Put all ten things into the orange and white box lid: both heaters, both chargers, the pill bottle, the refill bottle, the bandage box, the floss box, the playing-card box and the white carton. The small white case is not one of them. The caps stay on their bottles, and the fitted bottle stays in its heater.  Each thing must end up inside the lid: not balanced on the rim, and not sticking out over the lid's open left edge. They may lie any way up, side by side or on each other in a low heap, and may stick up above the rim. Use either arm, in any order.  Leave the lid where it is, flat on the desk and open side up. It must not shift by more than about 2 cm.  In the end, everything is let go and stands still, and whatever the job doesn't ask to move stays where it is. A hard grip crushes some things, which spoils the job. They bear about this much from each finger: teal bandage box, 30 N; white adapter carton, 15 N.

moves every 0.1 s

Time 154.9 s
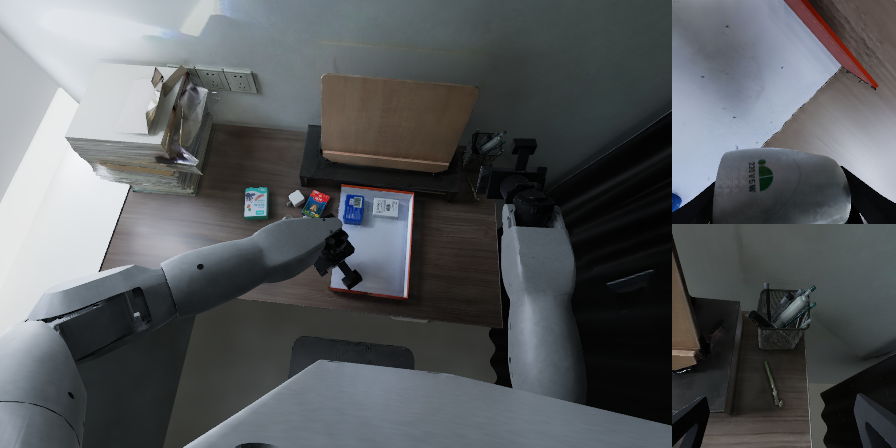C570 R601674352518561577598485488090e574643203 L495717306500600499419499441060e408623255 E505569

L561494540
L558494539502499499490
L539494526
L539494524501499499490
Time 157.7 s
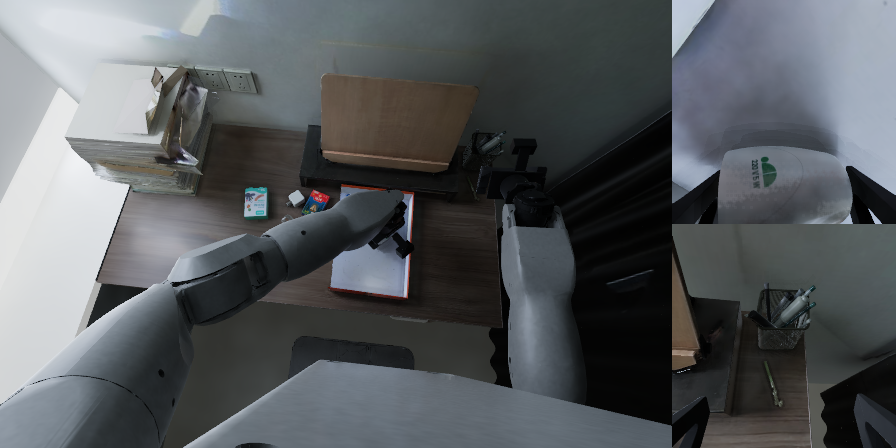C570 R601674352518561577598485488090e574643203 L530728328500600500421500439072e451629269 E505569

L499496501
L498491502
L495487502
L494477503
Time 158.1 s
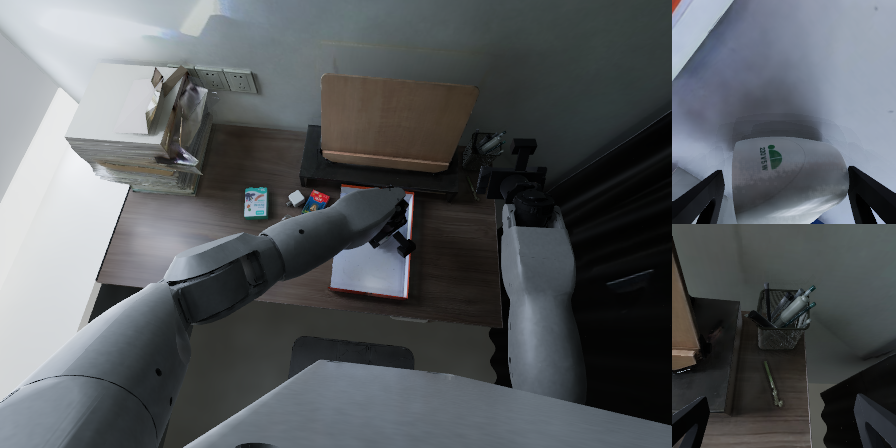C570 R601674352518561577598485488090e574643203 L530724328500600500420500440074e449628270 E505569

L494468502
L491467504500501500500
L486470506500502500500
L463484510500506500516
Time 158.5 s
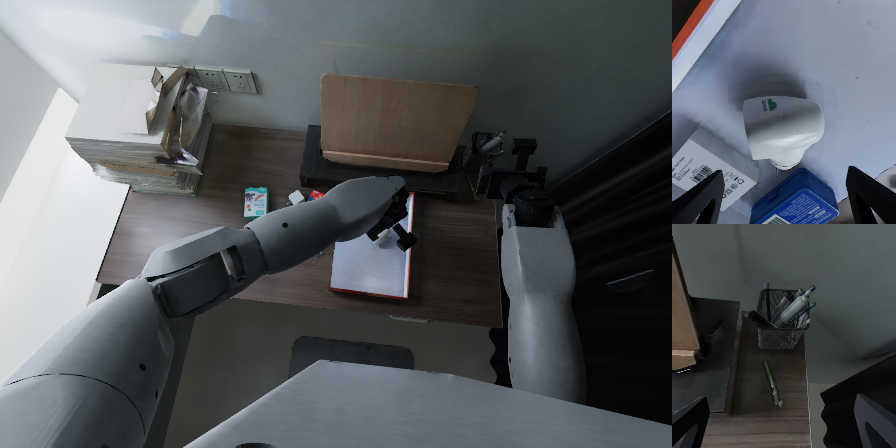C570 R601674352518561577598485488090e574643203 L528712329501600500418501442077e440626272 E505569

L443495514500510500516
L422503519500511502509
L413503522500512502500
L416500522500512501500
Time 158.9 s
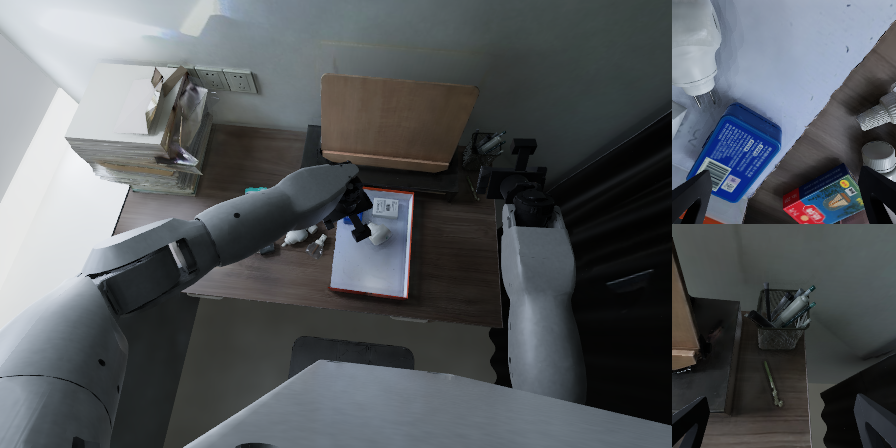C570 R601674352518561577598485488090e574643203 L500713337501600500410501457089e422620272 E505569

L417499521500512501500
L419499520500513501500
L418499521500513501500
L418498521500513502500
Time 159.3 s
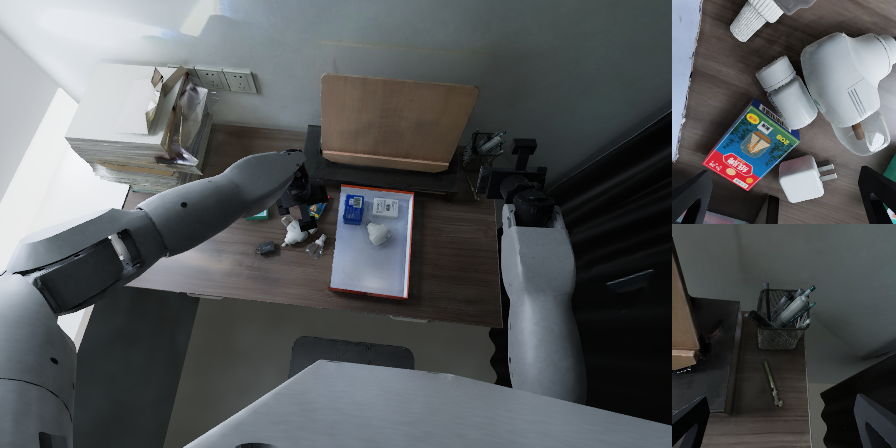C570 R601674352518561577598485488090e574643203 L472712345503600500403503476089e406611272 E505569

L416499522500512502500
L421499520500511502500
L426499518500510502500
L448508513500507501500
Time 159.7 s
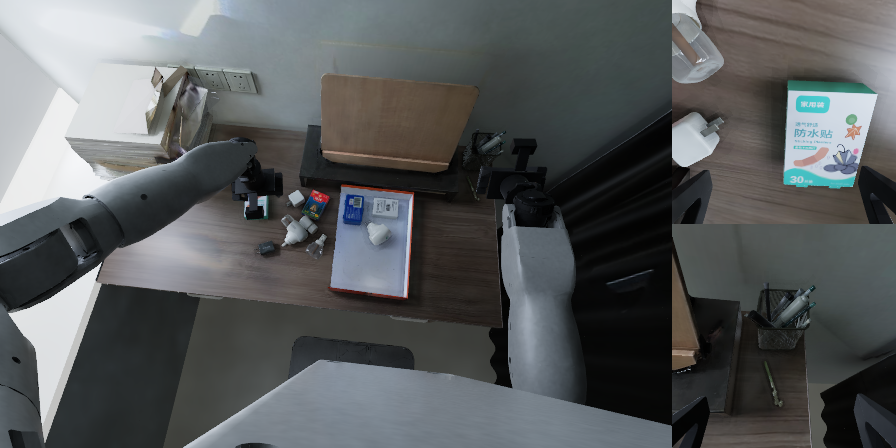C570 R601674352518561577598485488090e574643203 L443713353501600500400501492089e396603273 E505569

L467517508500504501500
L489520501
L504517497
L509511497e506497509
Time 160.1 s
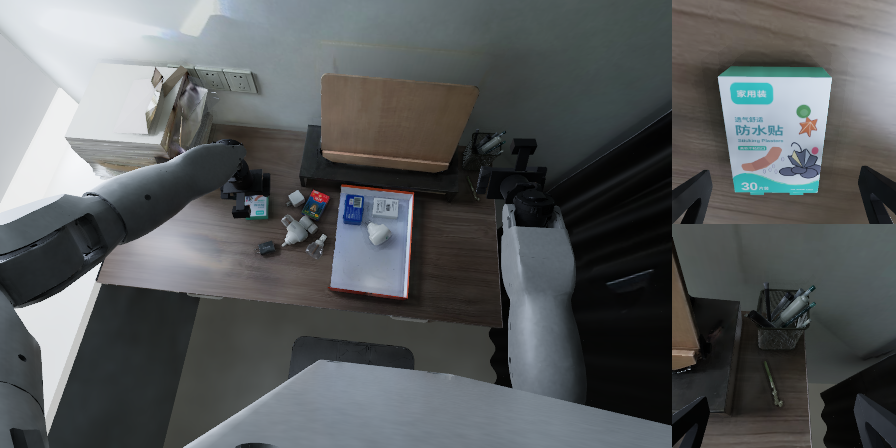C570 R601674352518561577598485488090e574643203 L436718355500600501400500494089e398603274 E505569

L504507497e503494509
hold
L499495508
L499496505
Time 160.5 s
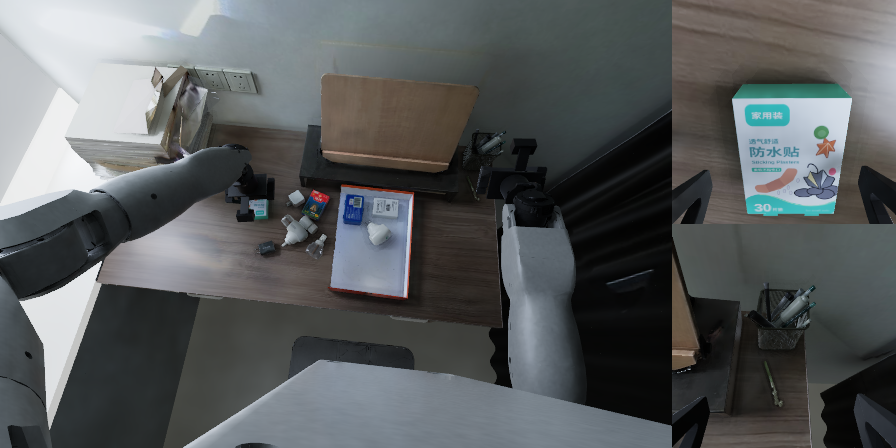C570 R601674352518561577598485488090e574643203 L438721353501600499400501496089e399602276 E505569

hold
hold
hold
L499502498
L499503497
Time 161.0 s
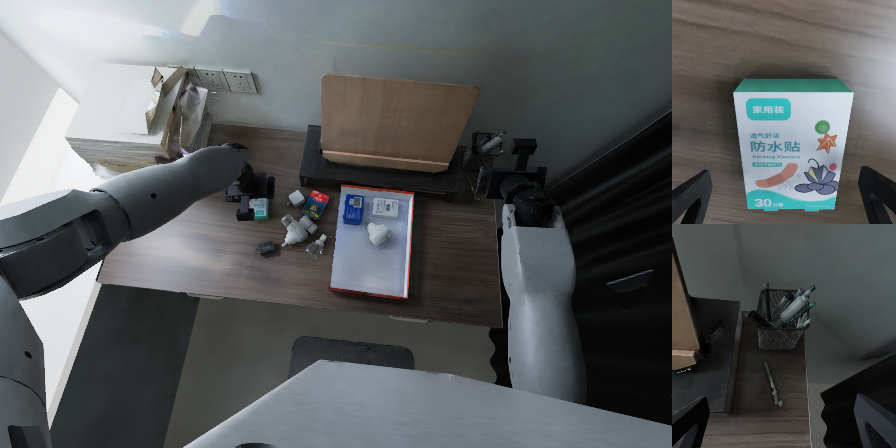C570 R601674352518561577598485488090e574643203 L438721354501600500400501495089e399602276 E505569

L500508497
L502512497
L500516497
L504517497e511501508
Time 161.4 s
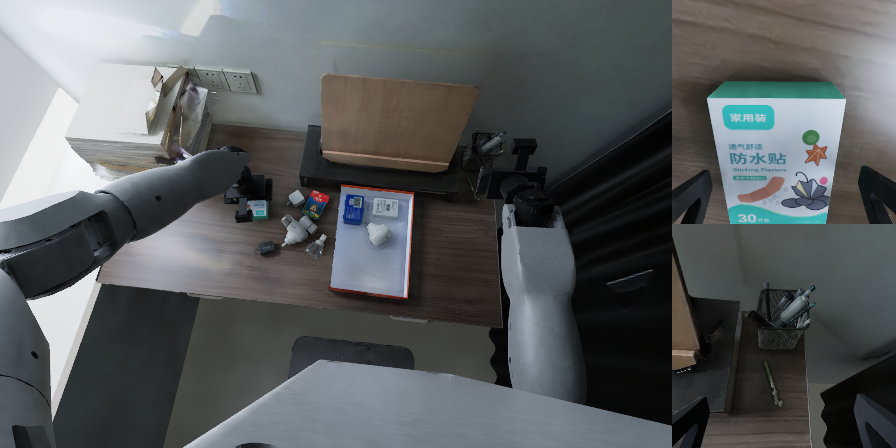C570 R601674352518561577598485488090e574643203 L436726354501600500400501495089e401604276 E505569

L504512498500500499495e509499509
L501505502500500500495
L502497509501499499493
L501496507501500500493
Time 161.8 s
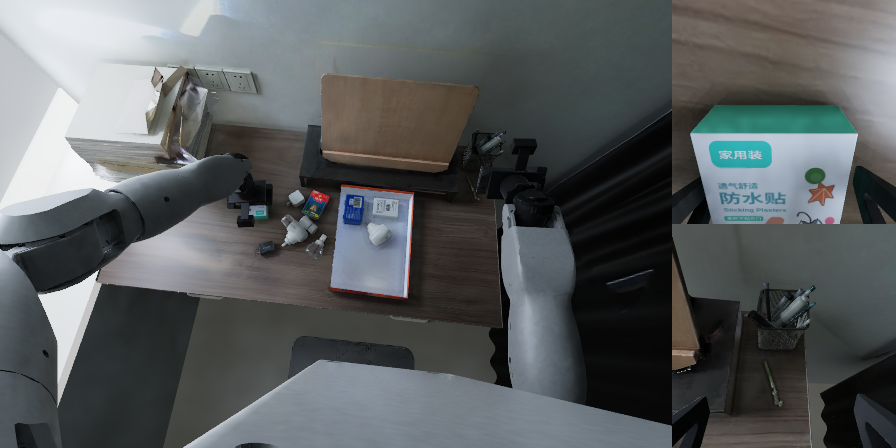C570 R601674352518561577598485488090e574643203 L436729353500600500400500495082e403604278 E505569

L502498502500500500493
L502499500500500500493
L502499500500500500493
L502499500500501500493
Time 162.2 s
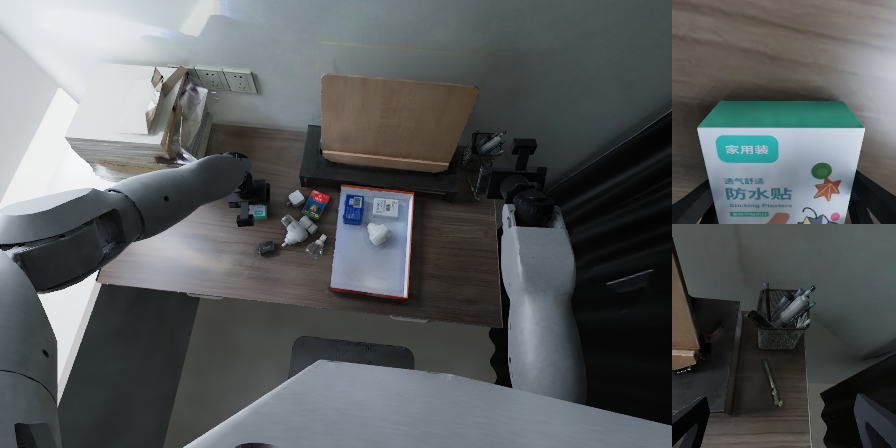C570 R601674352518561577598485488090e574643203 L436729353500600500400500495069e403604278 E505569

L501499500500501500493
L502499500500500500493
L501498501500500500493
L501499500500500500494
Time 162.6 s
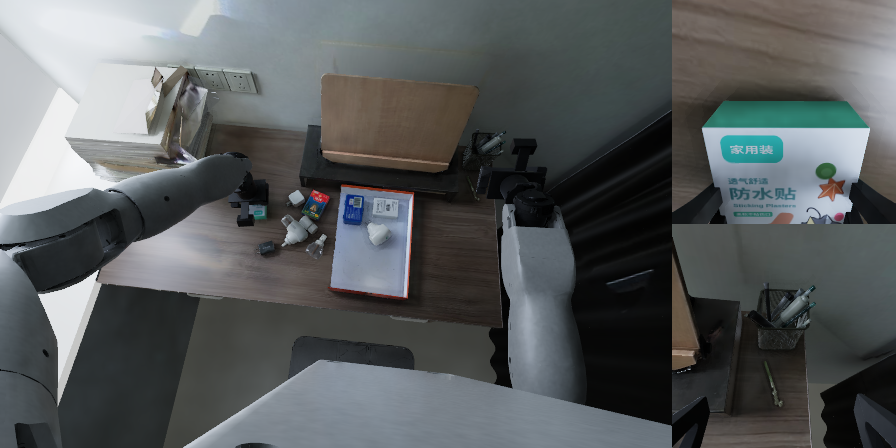C570 R601674352518561577598485488090e574643203 L436729353500600500400500495060e403604278 E505569

hold
hold
L497492501500500500495
L495486503500500500506
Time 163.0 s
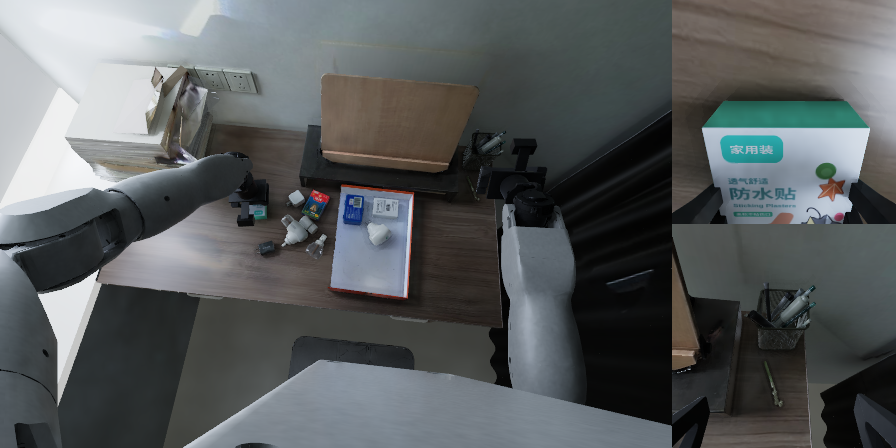C570 R601674352518561577598485488090e574643203 L436729353500600500400500495060e403604278 E505569

L499473501
L499464499
L516457487500501499500
L532454475500503500500e473476494
